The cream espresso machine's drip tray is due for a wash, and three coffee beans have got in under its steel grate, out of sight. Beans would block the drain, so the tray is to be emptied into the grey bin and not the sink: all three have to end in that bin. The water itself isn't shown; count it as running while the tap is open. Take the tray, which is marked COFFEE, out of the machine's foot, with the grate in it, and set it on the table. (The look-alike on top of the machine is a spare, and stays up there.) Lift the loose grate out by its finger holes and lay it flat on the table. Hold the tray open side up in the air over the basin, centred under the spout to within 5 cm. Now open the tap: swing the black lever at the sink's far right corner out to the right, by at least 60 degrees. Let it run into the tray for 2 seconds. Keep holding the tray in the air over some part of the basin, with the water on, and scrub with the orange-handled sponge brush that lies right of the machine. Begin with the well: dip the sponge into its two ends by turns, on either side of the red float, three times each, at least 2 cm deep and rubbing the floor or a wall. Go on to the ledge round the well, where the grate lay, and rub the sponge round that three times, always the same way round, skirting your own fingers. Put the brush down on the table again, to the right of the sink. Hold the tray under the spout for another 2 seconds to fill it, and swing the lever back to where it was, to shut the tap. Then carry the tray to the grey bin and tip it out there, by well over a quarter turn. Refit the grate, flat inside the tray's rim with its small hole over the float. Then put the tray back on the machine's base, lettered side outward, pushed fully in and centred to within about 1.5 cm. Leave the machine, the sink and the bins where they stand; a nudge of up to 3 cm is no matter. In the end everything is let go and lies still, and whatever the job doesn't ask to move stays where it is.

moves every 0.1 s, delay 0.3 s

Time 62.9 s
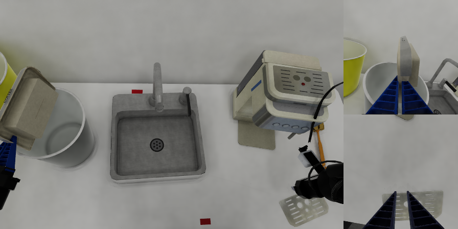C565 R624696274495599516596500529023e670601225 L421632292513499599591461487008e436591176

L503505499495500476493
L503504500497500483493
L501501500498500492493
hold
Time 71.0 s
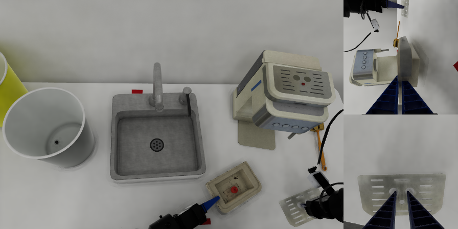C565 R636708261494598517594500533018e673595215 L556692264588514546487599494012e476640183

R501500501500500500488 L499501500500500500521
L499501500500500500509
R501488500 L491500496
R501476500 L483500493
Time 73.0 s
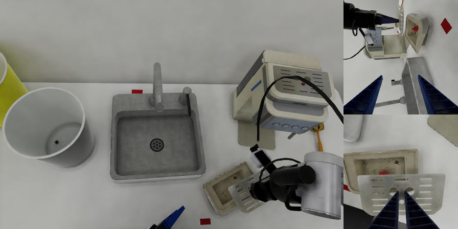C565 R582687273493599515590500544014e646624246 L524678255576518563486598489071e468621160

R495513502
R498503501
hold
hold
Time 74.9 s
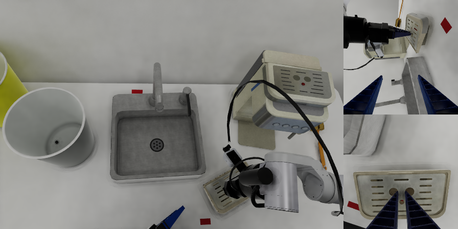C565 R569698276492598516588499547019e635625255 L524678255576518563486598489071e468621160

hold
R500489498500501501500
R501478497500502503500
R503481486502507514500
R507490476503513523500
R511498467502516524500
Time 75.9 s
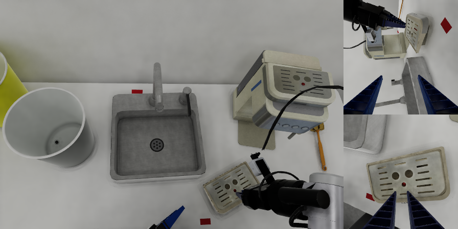C565 R573692267466591524592527528023e656619234 L523678255576518563486598489071e468621160

R507507477499522521500
R509510487499521521500
R506511495499520522500
R507512502500520522500
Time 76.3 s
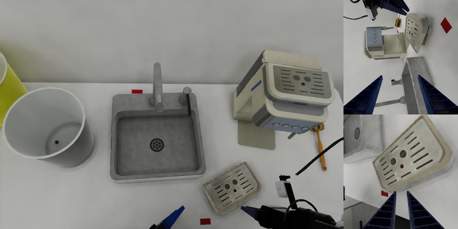C565 R575693257448577538583556499023e666610207 L523678255576518563486598489071e468621160

R506512501500520523500
R507512502500519523500
R506512501500519522500
R504510500499515517500
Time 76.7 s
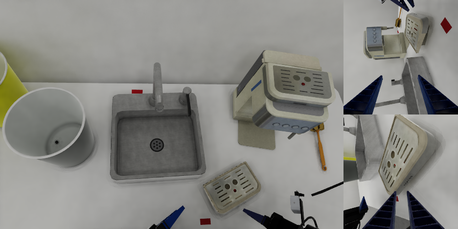C565 R577696256438557554555581478023e662610190 L523678255576518563486598489071e468621160

R503508500499511513500
R502504502500505506500
R500502501
hold
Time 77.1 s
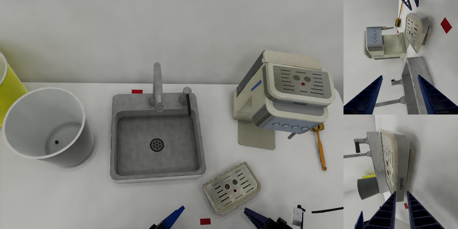C565 R579699256439539569522592467023e655617184 L523678255576518563486598489071e468621160

hold
hold
hold
R497500508500501501515
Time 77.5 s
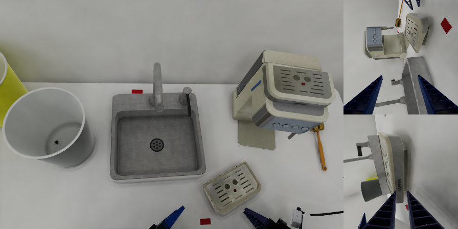C565 R579700256439538570519592467023e654618184 L523678255576518563486598489071e468621160

R493502514500501501515
R491502517500500500509
R492503516
R495500510
R498499503
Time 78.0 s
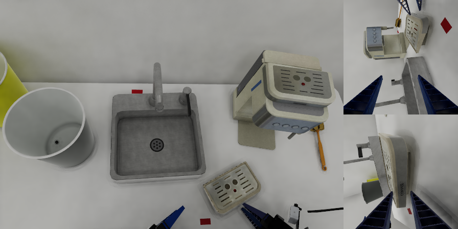C565 R577700260440537570518592466037e653620186 L523678255576518563486598489071e468621160

hold
hold
R499500500500500501462
R499500500500500500462
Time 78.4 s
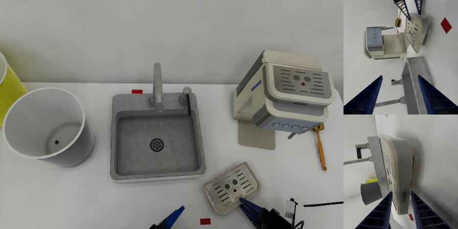C565 R575701263440538570519592467038e652622187 L523678255576518563486598489071e468621160

R501502500500500500476
R501502499500500500476
R501502499500500499476
R501502499
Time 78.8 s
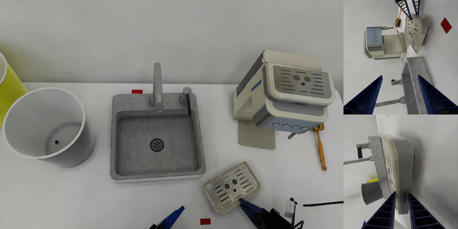C565 R575700263439537570518593467025e652622188 L523678255576518563486598489071e468621160

hold
R507492500504503502490
R514482501509505504490
R536485512507515503490
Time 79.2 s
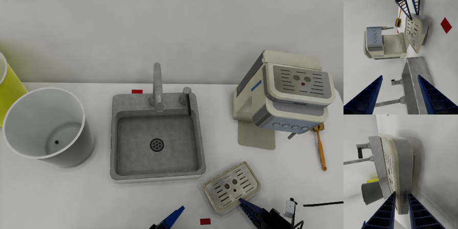C565 R575700264439537571518593467025e652622187 L523678255576518563486598489071e468621160

R554491524504525501478
R548495539503531500478
R535496550503533501478
R518493548503526502490
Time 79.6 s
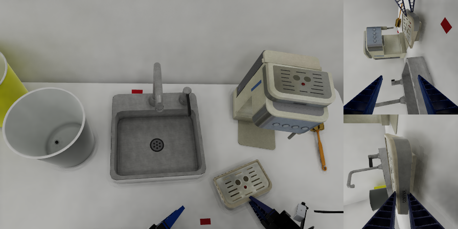C565 R586697267451530582510595471023e648622182 L523678255576518563486598489071e468621160

R508493540502519501490
R503493523502510500490
R502492510503503500490
R502494504
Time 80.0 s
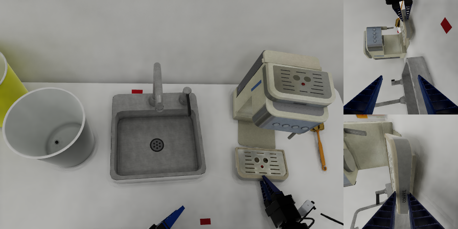C565 R597698284487530595499595470023e629629173 L523678255576518563486598489071e468621160

R500494503
R500494503
R500494504
R500495503
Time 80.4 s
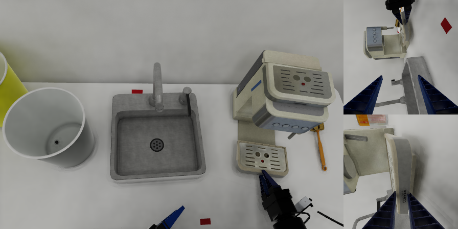C565 R598698287492529595497595470023e623631173 L523678255576518563486598489071e468621160

R500496502
R500498501
hold
hold
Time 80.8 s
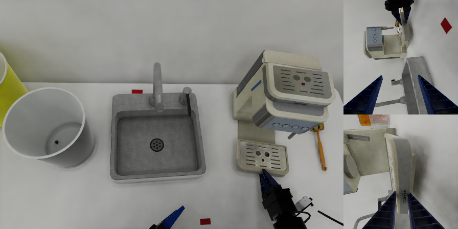C565 R598696288492528596497596472023e623632173 L523678255576518563486598489071e468621160

R502498512500501500490
R504497524499502500490
R506498537
R508501542499501501490
R507505534497500501490
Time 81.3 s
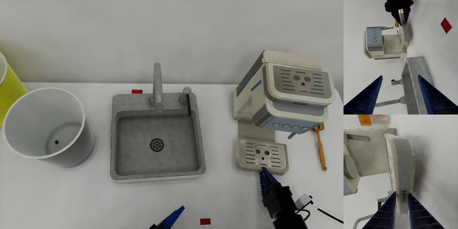C565 R598696291493528596497596471023e622633175 L523678255576518563486598489071e468621160

R505507525496500501490
R504508516496501501490
R503506511497501501490
R502505506
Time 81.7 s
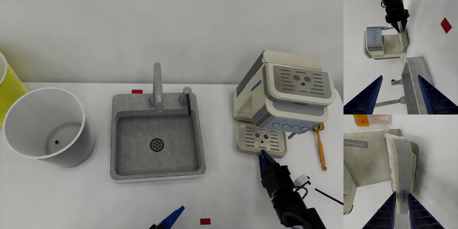C565 R600697306493531595496595469023e620638183 L523678255576518563486598489071e468621160

R501504504
R501504503
R501504503
R501504503
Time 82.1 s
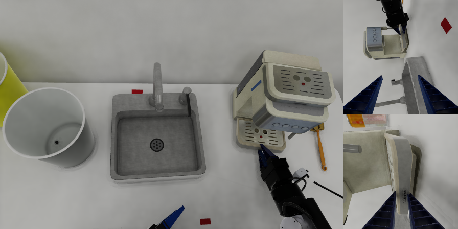C565 R601698310493533594496594466023e619640187 L523678255576518563486598489071e468621160

R501504503
R501503502
R501503500
R501503500
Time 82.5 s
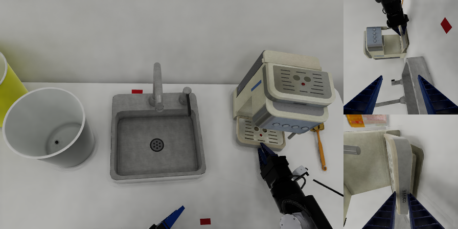C565 R601698312493533594496594466024e619641188 L523678255576518563486598489071e468621160

R501503500
R501503500
R501503500
R501503500
R501503500
R501503500
R501503500
R501503500
R501503500
R501503500
R501503499499500501515
R500503499499500501515
R500503499499500500513
R500502498
R498501487
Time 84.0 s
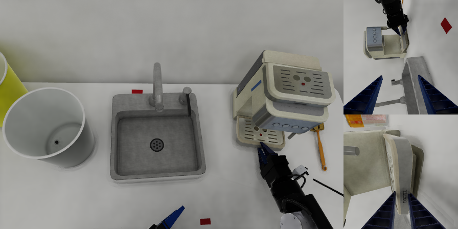C565 R601698312493534594496594466030e619641189 L523678255576518563486598489071e468621160

R496500476
R498492463
R502484456
R509475450
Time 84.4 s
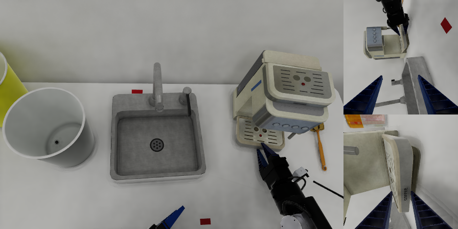C565 R601699309493534594495594465038e619639186 L523678255576518563486598489071e468621160

R512468449
R510472459
R507479470
R503489485
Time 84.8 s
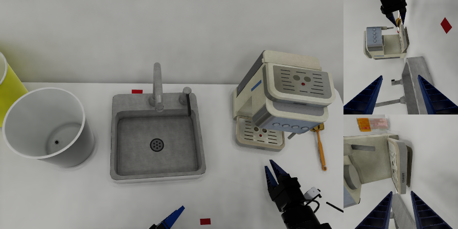C565 R604691291493534594496594465038e623630171 L523678255576518563486598489071e468621160

R500497495
hold
hold
hold
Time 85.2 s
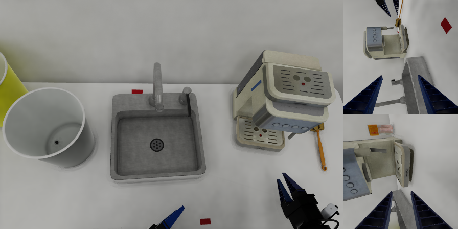C565 R607684281493534594496594465038e627620163 L523678255576518563486598489071e468621160

hold
hold
hold
hold
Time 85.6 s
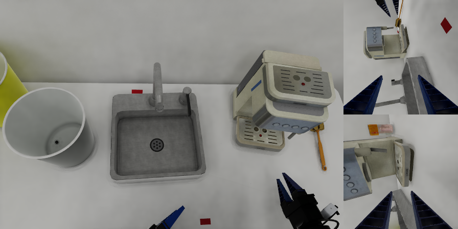C565 R607684281493534594496594465038e627619162 L523678255576518563486598489071e468621160

hold
hold
hold
hold
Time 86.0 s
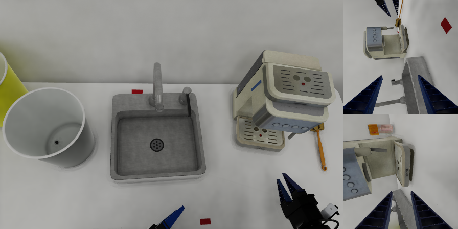C565 R607684281493534594496594465038e627619162 L523678255576518563486598489071e468621160

hold
hold
hold
hold
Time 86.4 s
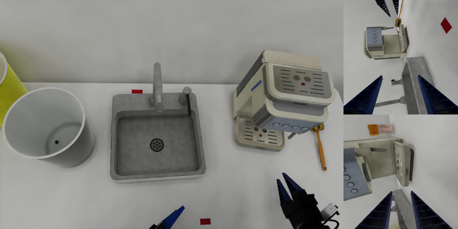C565 R607684281493534594496594465038e627619162 L523678255576518563486598489071e468621160

done
